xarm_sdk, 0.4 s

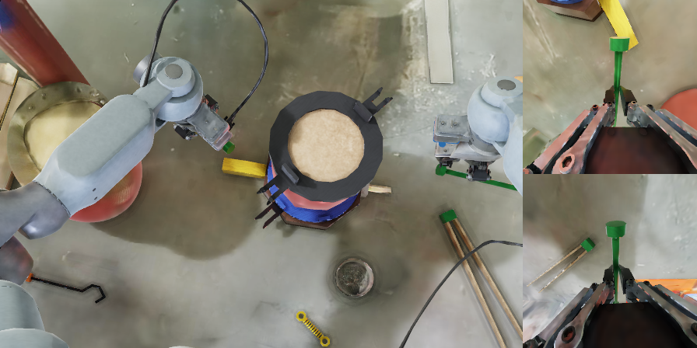R 477 -325 84, -9 -21 -97, 100 2 -10, 10. L 477 218 90, 12 -7 -99, -85 52 -14, 10. Camera 133 39 1247, 23 4 -97, 18 -98 0
right.set_servo_cartesian([476.7, -324.8, 84.0, -174.3, 11.7, 92.3])
right.set_gripper_position(87)
left.set_servo_cartesian([477.5, 217.6, 90.4, -172.0, 0.4, -121.4])
left.set_gripper_position(88)

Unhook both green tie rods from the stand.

right.set_servo_cartesian([464.4, -345.1, 54.8, -172.8, 20.2, 93.4])
right.set_gripper_position(0)
left.set_servo_cartesian([515.5, 238.1, 59.7, -177.8, 10.6, -125.7])
left.set_gripper_position(0)
